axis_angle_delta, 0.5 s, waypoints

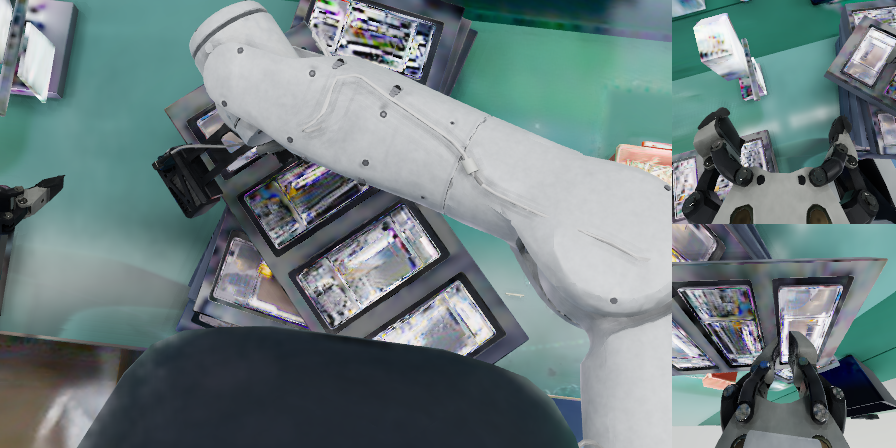R 426 93 170, 5 5 -100, 76 64 7, 11. L 356 356 236, 78 -19 -60, -26 -97 -2, 120. Camera 180 -10 1056, 17 2 -99, 11 -99 0

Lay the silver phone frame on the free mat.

right position: 0.0 -0.3 -2.1; rotation: 0.75 0.36 -0.55 0.1; gripper: 1.0
